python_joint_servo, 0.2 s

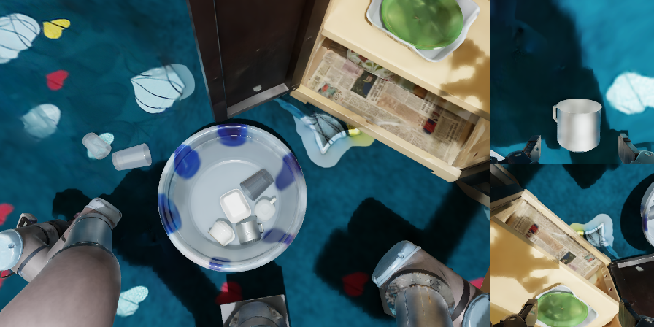R joints 45 -126 110 -93 -70 -42, 376 -274 622, 47 3 -88, -2 100 3, 87. L joints 136 -52 114 -159 -101 16, 340 688 114, 22 -5 -97, -48 86 -16, 84. Camera 209 219 1101, 24 -4 -97, -14 -99 0
right.servo_j([0.785, -2.193, 1.923, -1.629, -1.214, -0.725])
right.gripper.move(0.087)
left.servo_j([2.366, -0.911, 1.993, -2.766, -1.763, 0.278])
left.gripper.move(0.084)

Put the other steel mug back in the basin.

right.gripper.move(0.088)
left.servo_j([2.366, -0.904, 1.992, -2.773, -1.761, 0.277])
left.gripper.move(0.085)
